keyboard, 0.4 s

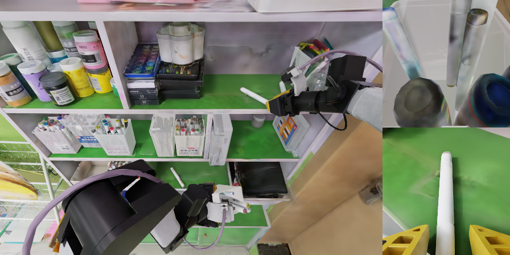R 267 322 468, -52 48 70, 79 -3 61, 35. L 87 606 270, 64 54 55, 11 64 -76, 76. Camera 605, 0 68 73, 100 0 0

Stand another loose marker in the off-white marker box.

R> d1 r1 x1 L> x42
